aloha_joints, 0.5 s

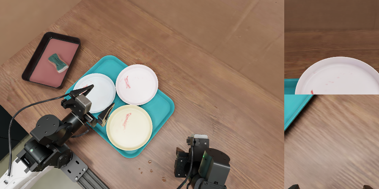R joints 25 79 46 -25 -14 -6, 290 -73 117, 38 44 -82, 61 -78 -14, 42. L joints 0 1 2 -6 0 2, 243 249 182, 100 0 -10, -1 -100 -4, 94. Camera 167 7 761, 27 23 -93, 65 -76 0
[0.001, 0.017, 0.027, -0.106, 0.006, 0.038, 1.00, 0.429, 1.370, 0.797, -0.431, -0.247, -0.108, 0.44]

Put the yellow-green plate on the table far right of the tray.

[0.001, 0.017, 0.027, -0.106, 0.006, 0.038, 1.00, 0.507, 1.809, 1.308, -0.774, -0.413, -0.247, 0.45]
